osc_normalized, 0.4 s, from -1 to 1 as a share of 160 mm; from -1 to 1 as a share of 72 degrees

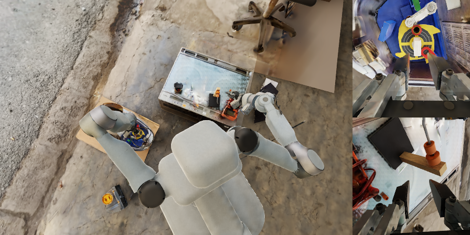R 282 -452 336, 65 15 -74, 68 32 66, 30. L 404 211 168, 0 0 -100, 96 29 0, 25. Camera 23 89 1531, 23 -13 -96, -49 -87 0

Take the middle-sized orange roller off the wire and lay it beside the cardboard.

[-0.031, 0.122, 0.035, -0.109, -0.077, 0.065, 0.41, 0.000, 0.000, 0.000, 0.000, 0.000, 0.000, 0.48]
